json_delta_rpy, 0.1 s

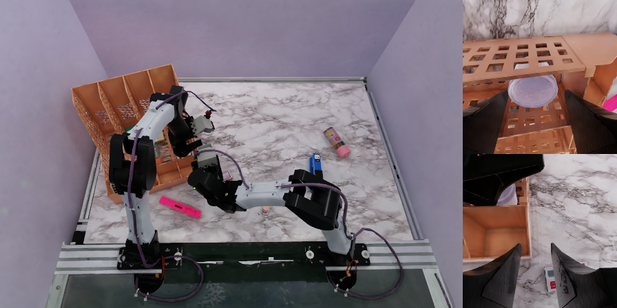R 292 129 72, 89 26 -37, 29 -96 4, 38. L 372 218 62, -1 -25 -97, -95 -30 8, 73. Camera -146 58 961, 48 -2 -88, -2 -100 2

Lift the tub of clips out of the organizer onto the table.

{"right": {"position": {"x": 2.2, "y": 1.2, "z": -2.3}, "rotation": {"roll": 0.1, "pitch": 0.0, "yaw": -0.2}, "grip": 0.43}, "left": {"position": {"x": 0.0, "y": 0.2, "z": -2.4}, "grip": 0.84}}
